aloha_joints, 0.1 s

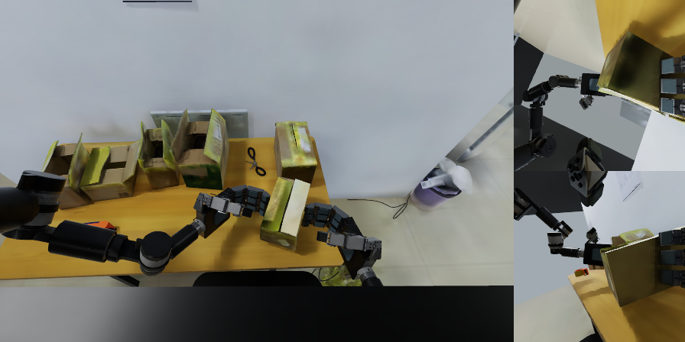R joints 60 -88 -84 -78 16 -25 80, 312 -167 184, -5 98 21, -57 -20 80, 114, tips -109 -42 144, -160 -171 125, -133 -189 119, -107 -210 116. L joints -119 -61 4 88 46 -55 -19, 369 9 189, -49 -85 21, 35 -41 -84, 114, tips -110 43 144, -160 172 123, -132 190 118, -107 211 114. Torso joints 22. Base. Head 0 54. Camera 42 2 855, 58 0 -81, 0 -100 0
[-2.075, -1.070, 0.068, 1.533, 0.810, -0.967, -0.325, 1.00, -0.110, 0.043, 0.144, -0.160, 0.172, 0.123, -0.132, 0.190, 0.118, -0.107, 0.211, 0.114, 1.052, -1.543, -1.464, -1.358, 0.287, -0.443, 1.395, 1.00, -0.109, -0.042, 0.144, -0.160, -0.171, 0.125, -0.133, -0.189, 0.119, -0.107, -0.210, 0.116, 0.022, 0.000, 0.000, 0.000, -0.001, 0.949]

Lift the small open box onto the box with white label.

[-2.091, -1.063, 0.068, 1.582, 0.765, -0.999, -0.280, 1.00, -0.109, 0.043, 0.144, -0.160, 0.172, 0.123, -0.132, 0.190, 0.118, -0.107, 0.211, 0.114, 1.034, -1.533, -1.464, -1.417, 0.295, -0.399, 1.388, 1.00, -0.110, -0.042, 0.144, -0.160, -0.171, 0.125, -0.133, -0.189, 0.119, -0.107, -0.210, 0.116, 0.022, 0.000, 0.000, 0.000, 0.000, 0.946]
